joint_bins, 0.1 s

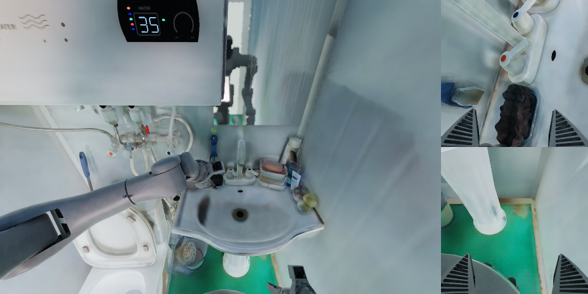R joints -90 0 1 -116 1 -47 -1, 299 -242 -102, 49 -2 -87, -2 -100 1, 119. L joints 9 43 61 -125 7 70 -30, 614 56 213, 65 -24 -72, -76 -24 -60, 103. Base. Camera 46 25 744, 84 -1 -54, -1 -100 0

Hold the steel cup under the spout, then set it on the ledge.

128 128 128 128 128 128 128 253 131 130 128 124 130 129 131 221 128 128 128
